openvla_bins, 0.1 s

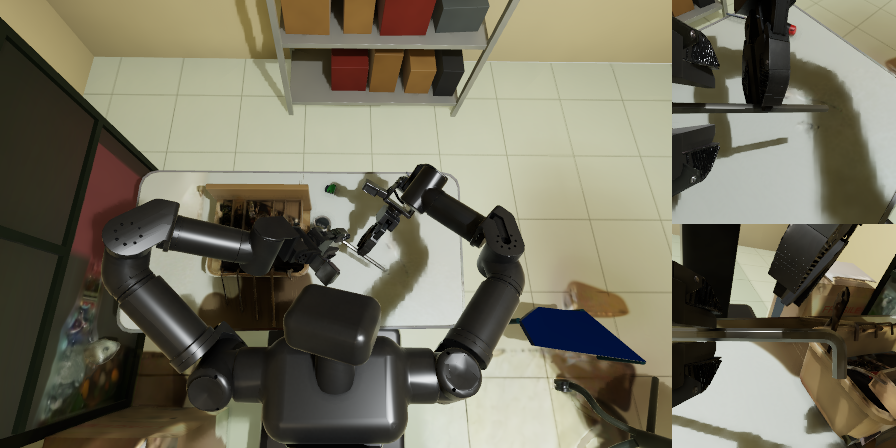R 80 82 1098, -59 74 33, 6 -37 93, 13. L 13 62 1050, 52 5 85, -59 75 32, 34. Camera 1223, 1 -32 -95

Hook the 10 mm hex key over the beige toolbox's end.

128 128 128 128 128 128 0 129 128 130 128 128 128 108
